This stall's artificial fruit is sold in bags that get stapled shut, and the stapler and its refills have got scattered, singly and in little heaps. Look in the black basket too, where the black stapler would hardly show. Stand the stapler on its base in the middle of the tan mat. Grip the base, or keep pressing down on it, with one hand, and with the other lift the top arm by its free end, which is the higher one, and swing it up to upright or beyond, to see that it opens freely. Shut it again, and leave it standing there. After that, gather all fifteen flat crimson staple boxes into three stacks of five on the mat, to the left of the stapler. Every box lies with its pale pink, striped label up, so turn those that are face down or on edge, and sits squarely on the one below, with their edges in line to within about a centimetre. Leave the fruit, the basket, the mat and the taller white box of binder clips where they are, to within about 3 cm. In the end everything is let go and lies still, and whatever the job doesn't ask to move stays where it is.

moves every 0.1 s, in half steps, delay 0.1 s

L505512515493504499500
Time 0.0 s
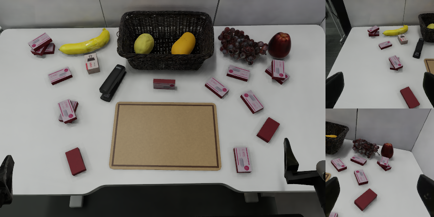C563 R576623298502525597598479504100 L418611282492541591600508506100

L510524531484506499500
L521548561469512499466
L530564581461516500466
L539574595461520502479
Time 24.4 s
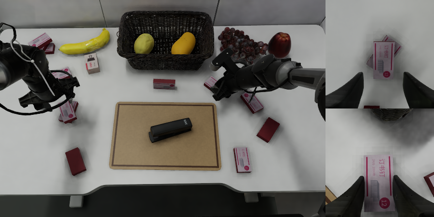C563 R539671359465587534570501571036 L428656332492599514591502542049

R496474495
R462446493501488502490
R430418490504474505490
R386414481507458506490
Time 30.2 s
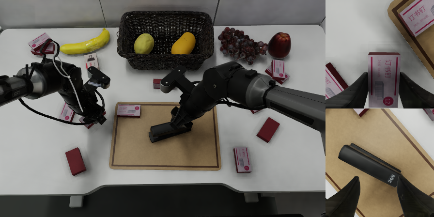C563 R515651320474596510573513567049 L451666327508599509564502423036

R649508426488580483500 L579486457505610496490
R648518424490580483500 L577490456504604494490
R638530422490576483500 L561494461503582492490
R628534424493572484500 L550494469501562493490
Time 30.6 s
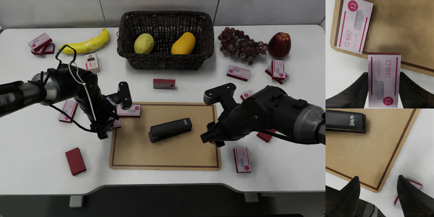C563 R539653307488599511595509529049 L462666321513599503510501401036

R599530442496556486500 L531494481502534495490
R573524458497544488500 L517494490500516496490
R543512483501524493500 L511494495500506496490
R521504497503512497500 L509494496
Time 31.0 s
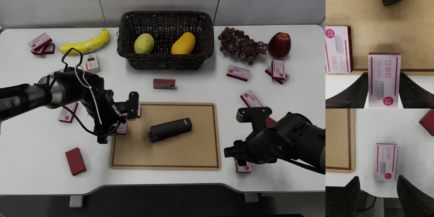C563 R552658298497600509600502503049 L465666320515599501496502400036

R511498504504506498500 L507494497
R507496506 L507494497
R507496506 L505494498
R507498506 L503494497
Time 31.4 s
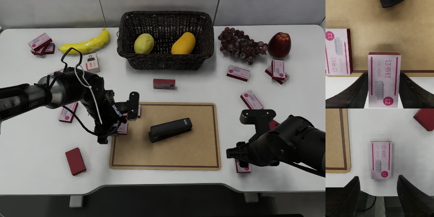C563 R553658298498599510600502502049 L466666320516599501496501400036

R506498504 L504494498
R505498502 L502496499
L502496499
hold
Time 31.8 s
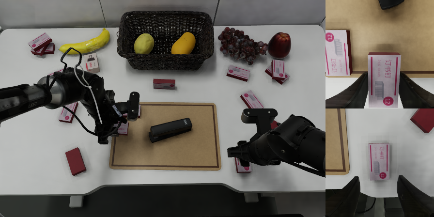C563 R553657298498599511600502501049 L466666319517599501496501400036

hold
hold
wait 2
R500522504 L522516499498496501490
R499544507 L546530499496492500490
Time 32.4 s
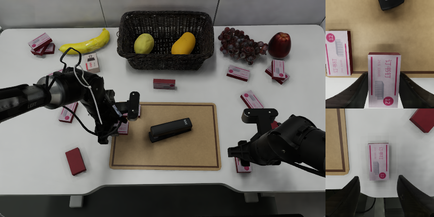C563 R554658298498599511600502501049 L467666319517599501495502400036

R499570512 L545546502496492500490
R499586516 L532556507498494501490
R498574514 L515540509
R497556512 L507522510
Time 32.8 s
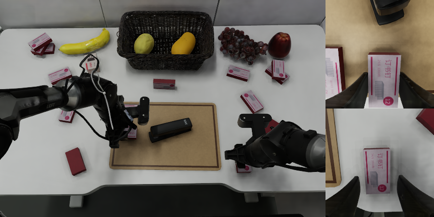C563 R554670300499599511600501501049 L472673318516599499497499400036

R497532508501500502476 L503510507502498499514
R497516503500500500476 L502508505502498499513
R498508501500500500488 L502508505500498500509
R497506499498500501490 L502508504
